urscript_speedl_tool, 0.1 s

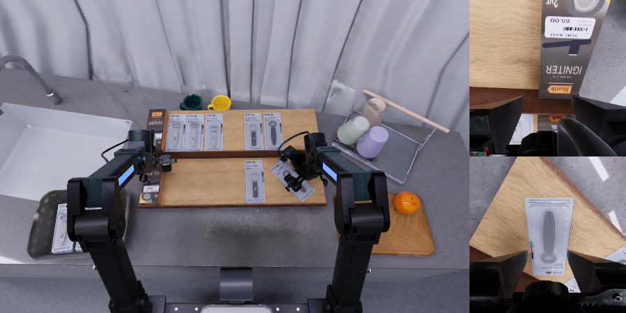R 206 947 420, -16 97 20, -76 1 -65, 57. L -283 914 456, -3 92 40, -100 0 -8, 57. Camera 1035, -1 88 47, 100 1 0

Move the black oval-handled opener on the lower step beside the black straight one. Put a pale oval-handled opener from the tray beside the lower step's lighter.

speedl(in_tool([0.000, 0.000, 0.000, 0.00, 0.00, 0.00]), a=5) # right
rq_move(85) # right
speedl(in_tool([0.069, 0.129, -0.013, 0.01, 0.04, -0.02]), a=5) # left
rq_move(83) # left
